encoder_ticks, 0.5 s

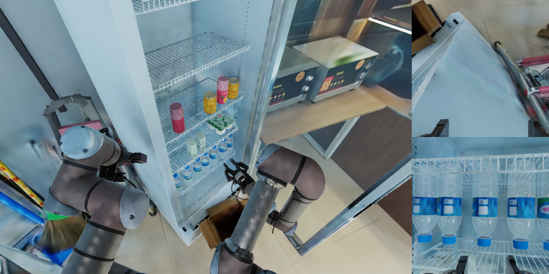R joints 57 -34 126 -271 -24 0, 580 -139 758, 84 54 0, -54 84 0, 46. L joints 71 -126 111 -102 -81 -15, 373 268 1071, 48 1 -88, 2 100 2, 87. Camera -71 -9 1666, 68 -1 -73, -2 -100 -1
2697,1663,3487,-1039,1771,2044,46,2858,610,3316,891,1131,1880,87

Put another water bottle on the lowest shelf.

2693,1661,3490,-1041,1775,2042,45,2858,610,3316,891,1131,1880,87
